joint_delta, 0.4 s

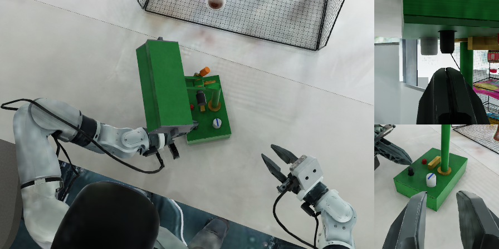R joints -40 -95 74 4 90 -37 54, 278 -194 156, 48 84 -25, 87 -49 1, 26. L joints -94 51 -125 -21 92 27 -28, 307 -14 79, 62 -65 -43, 72 69 0, 0. Camera 83 -81 889, 26 10 -96, 33 -95 -1

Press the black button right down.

R502500501501501499500499 L497495495501495498499500
